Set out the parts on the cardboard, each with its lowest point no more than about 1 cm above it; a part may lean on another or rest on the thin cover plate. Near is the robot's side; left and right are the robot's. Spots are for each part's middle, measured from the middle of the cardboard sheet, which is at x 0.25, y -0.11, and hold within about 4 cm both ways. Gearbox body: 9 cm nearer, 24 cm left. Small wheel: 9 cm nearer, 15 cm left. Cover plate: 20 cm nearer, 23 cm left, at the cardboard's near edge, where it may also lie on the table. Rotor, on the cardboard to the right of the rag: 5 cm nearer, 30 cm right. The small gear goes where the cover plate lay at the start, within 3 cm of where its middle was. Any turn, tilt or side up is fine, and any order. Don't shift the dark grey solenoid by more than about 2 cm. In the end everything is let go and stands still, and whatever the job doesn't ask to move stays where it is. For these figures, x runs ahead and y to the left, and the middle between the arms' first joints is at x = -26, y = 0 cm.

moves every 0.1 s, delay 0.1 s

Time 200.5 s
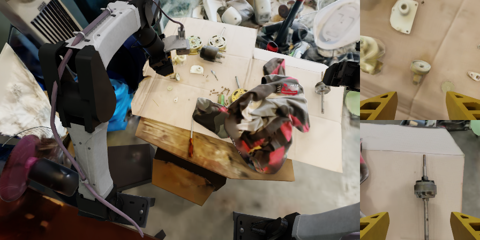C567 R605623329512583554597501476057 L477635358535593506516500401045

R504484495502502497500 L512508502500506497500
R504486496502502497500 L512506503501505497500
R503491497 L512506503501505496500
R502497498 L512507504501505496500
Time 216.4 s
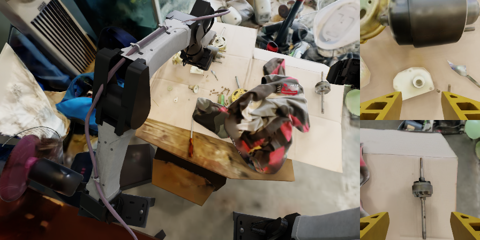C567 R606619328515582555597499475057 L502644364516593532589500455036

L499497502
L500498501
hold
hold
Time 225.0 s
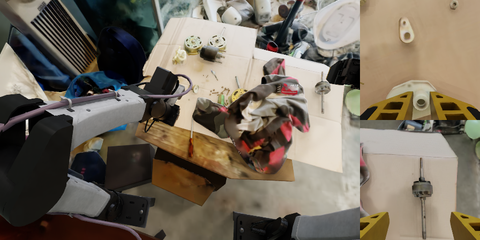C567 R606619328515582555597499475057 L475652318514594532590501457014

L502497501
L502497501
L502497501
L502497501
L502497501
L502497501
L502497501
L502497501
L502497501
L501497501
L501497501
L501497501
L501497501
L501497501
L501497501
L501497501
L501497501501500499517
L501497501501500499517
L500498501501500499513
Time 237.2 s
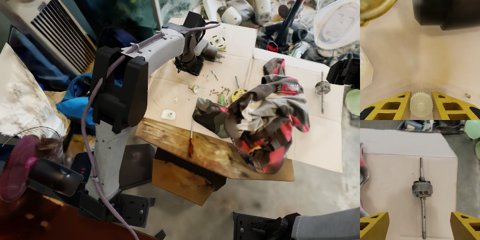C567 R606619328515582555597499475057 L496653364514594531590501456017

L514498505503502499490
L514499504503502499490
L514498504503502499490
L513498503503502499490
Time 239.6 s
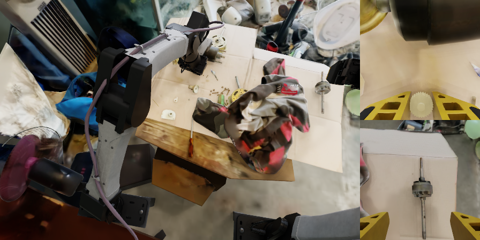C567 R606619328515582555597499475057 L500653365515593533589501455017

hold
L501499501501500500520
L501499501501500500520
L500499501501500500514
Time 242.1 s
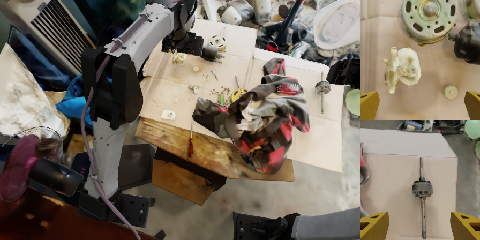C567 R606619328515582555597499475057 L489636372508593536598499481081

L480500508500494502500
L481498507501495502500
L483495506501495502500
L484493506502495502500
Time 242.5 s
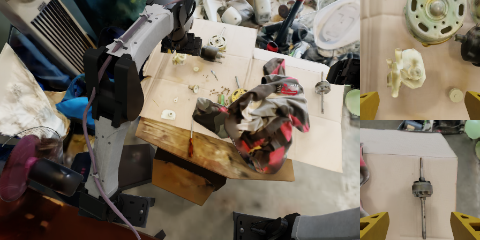C567 R606619328515582555597499475057 L488638373507593535598499482081

L484493506502495502500
L484493506502495502500
L485493506502496502500
L485493506502496502500
L485493506502496502500
L485493506502496502500
L485493506502496502500
L486493505502496502500
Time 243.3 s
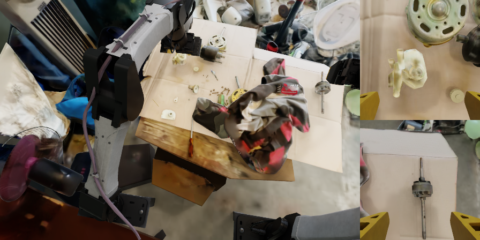C567 R606619328515582555597499475057 L487638373506593535599500483081

L490494503501497501500
L496495501
L499495500
L499495500
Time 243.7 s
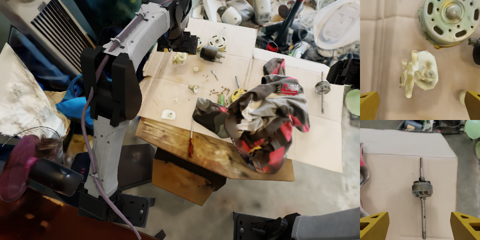C567 R606619328515582555597499475057 L484637374504593536599501486081

L499496500
L499496500
L499496500
L499496500
L499496500
L499496500
L500496500
L500496500
L500496500
L500496500
L498507503
L496517506
L496525507
L495534501497501501500
L496539497495501502500
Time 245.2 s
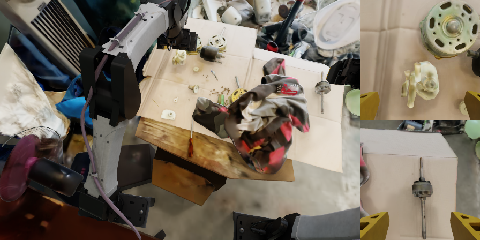C567 R606619328515582555597499475057 L484638378505591541599500487081

L498538495495502502500
L499531495496502502500
L499526494496502502500
L499524495496502502500
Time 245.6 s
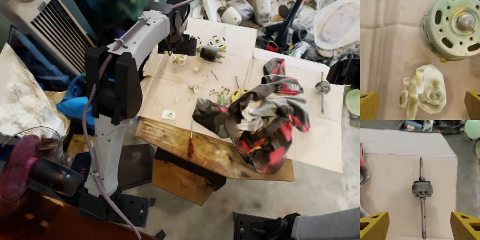C567 R606619328515582555597499475057 L483644379505592539599500487081

L499526495496502502500
L499527495497502501500
L499526496497502501500
L498524493496502502500
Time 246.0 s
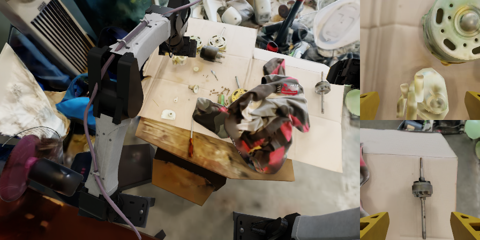C567 R606619328515582555597499475057 L484646379505592540599500487081

L498520494496502502500
L498518494497502501500
L499517494497502501500
L498517494497502501500
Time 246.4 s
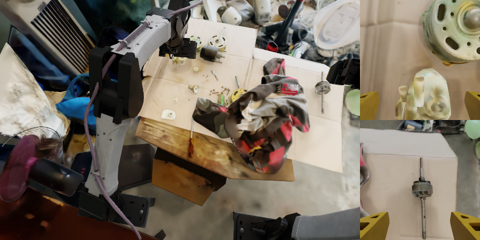C567 R606619328515582555597499475057 L484648379505592539599500487081

L498515493496502502500
L498515493496502502500
L498515493497502501500
L498515494497502501500
L498515493497502502500
L498513494497502501500
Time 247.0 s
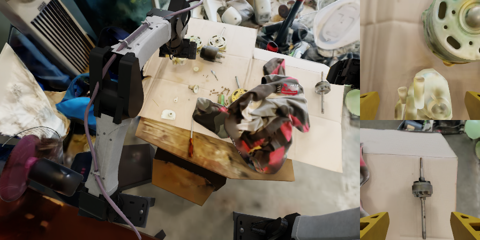C567 R606619328515582555597499475057 L484648379505592539599500487081

L498513494497502501500
L499513494497502501500
L499513494497502501500
L499513494497502501500
L499513494497502501500
L499513494497502501500
L499513494497502501500
L499510496
L500506498
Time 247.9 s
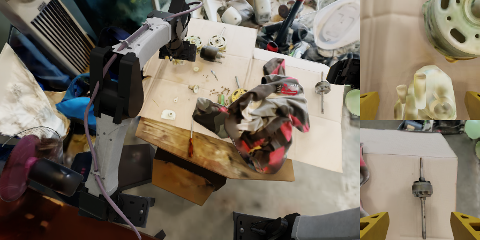C567 R606619328515582555597499475057 L483651378504593537599501486081

L500504499
L500504499
L500504499
L500504499
L500504499
L500504499
L500504499499500500460
L500504499499500500460
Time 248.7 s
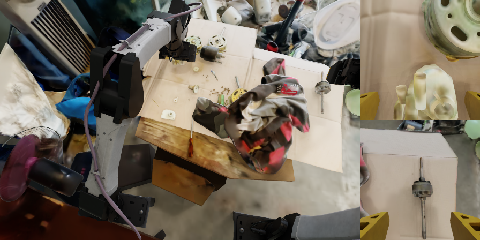C567 R606619328515582555597499475057 L483651378504593537599502486071

L500503499499500500480
L500502499500500500491
L500502499500500500491
L500502499500500500491
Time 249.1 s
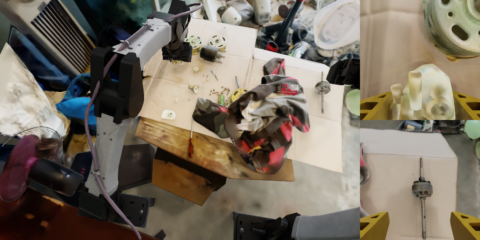C567 R606619328515582555597499475057 L483651378504593537599501486050

L501482502502500499490
L503462505505500498490
L499457492504500498490
L496453481505501498490
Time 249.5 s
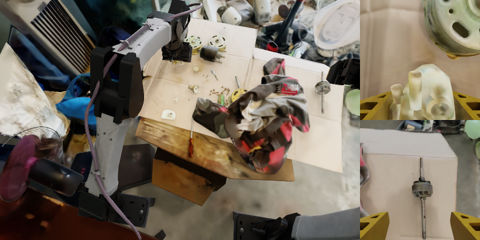C567 R606619328515582555597499475057 L482651376503594535599502486050

L495450475505501498490
L495452472506501498490
L496460469507502497490
L495470462506502498490
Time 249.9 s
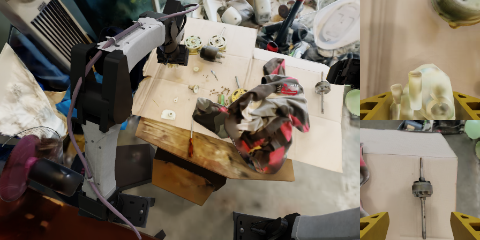C567 R606619328515582555597499475057 L478644366503593536599502486050

L498474472505502498490
L498477472504502498490
L499480470505502498490
L497482463505503498490
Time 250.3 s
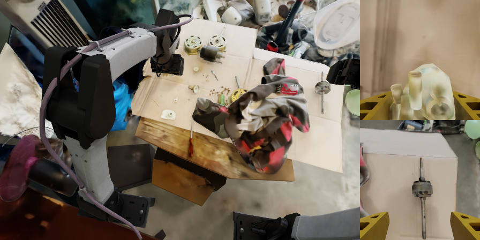C567 R606619328515582555597499475057 L475644356503594535599502485050

L501479474506503498490
L504486480504503498490
L506493485504503498490
L506498483502503499490
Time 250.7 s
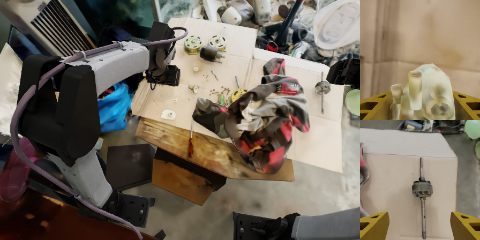C567 R606619328515582555597499475057 L472645347503593536599502485050

L506496485502502499490
L508490490504502498490
L509484497505502498490
L509484500505502498490
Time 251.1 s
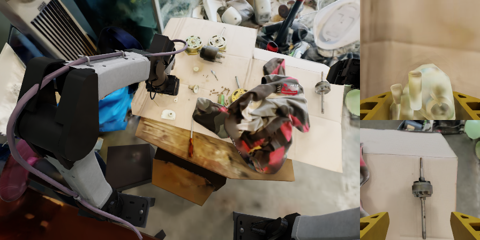C567 R606619328515582555597499475057 L470651342503594533599503484050

L509487501505502498490
L509490501505502498490
L509492500504502498490
L509495499503502498490
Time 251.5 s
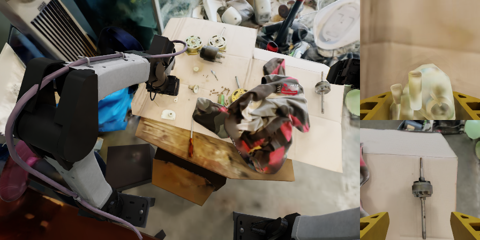C567 R606619328515582555597499475057 L471651342503594534599502484050

L509496498502502499490
L508496497
L508496497
L508496497
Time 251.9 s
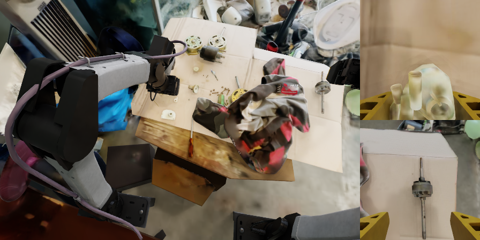C567 R606619328515582555597499475057 L471651343504593535599502484050

L508496497
L508496497
L508496497
L507496497
L507496497
L507496497501502499519
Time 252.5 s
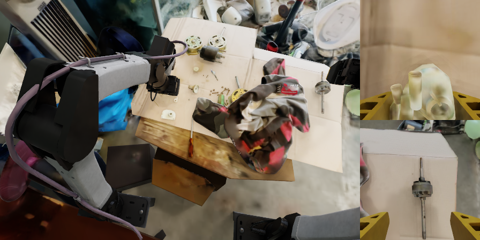C567 R606619328515582555597499475057 L471651343503593536599503484050

L507496497501501498519
L506495498501501498512
L503492502
L502491503
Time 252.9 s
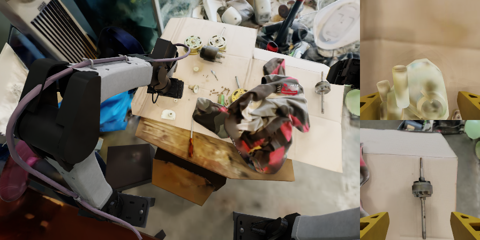C567 R606619328515582555597499475057 L472652341503594535598503482067

L502491504
L504475509505500497500
L506460514508500496500
L506440513508500496500
L506424514508500496500
L505415511509500495500
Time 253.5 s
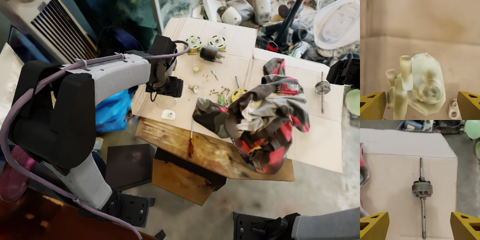C567 R606619328515582555597499475057 L472644340503594534598503482067

L503416505510500495500
L499439496506500496500
L497460492504500498500
L497476491502500499500
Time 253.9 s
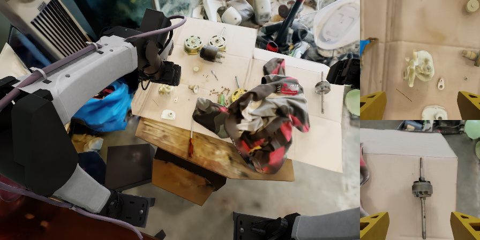C567 R606619328515582555597499475057 L471627338505593537598502482067

L497482491501500499500
L497484491
L497486491
L496487490
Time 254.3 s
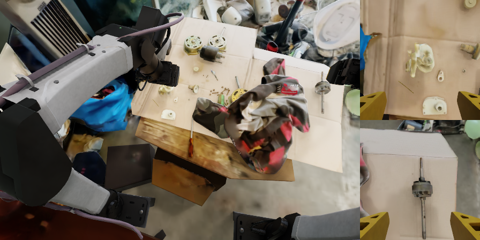C567 R606619328515582555597499475057 L470625336505593537598502482067

L496487490500500499500
L497486490
L497486491
L498487493
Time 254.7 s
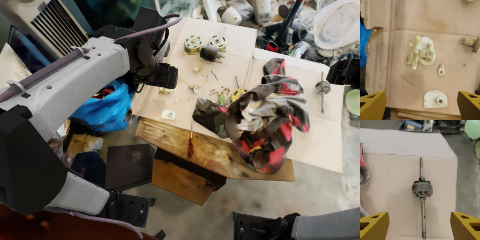C567 R606619328515582555597499475057 L469624334504593536598502482067

L498489495
L499490497
L499491497
L499491497
L499491497
L499491497
L499491497
L499491497
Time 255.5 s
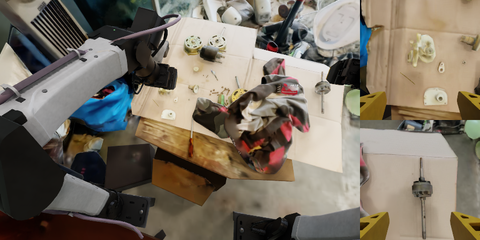C567 R606619328515582555597499475057 L469623333504593536598502482067

L500492498
L499494498
L499494498
L500494498
L499494499
L500494499
L500494499
L499494499
L500494499
L500494499
L500494499
L500494499
L500494499
L500494500
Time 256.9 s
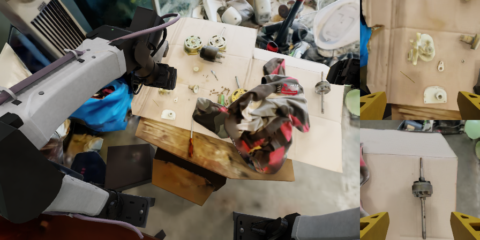C567 R606619328515582555597499475057 L469623332505593536598502482067

L500495500
L500497501
L500497501
L500498501
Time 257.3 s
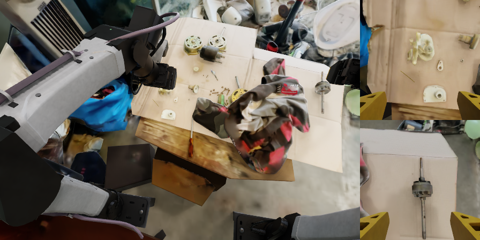C567 R606619328515582555597499475057 L469622332505593537598502482067

L500498501
L500498501
L500498501
L500498501
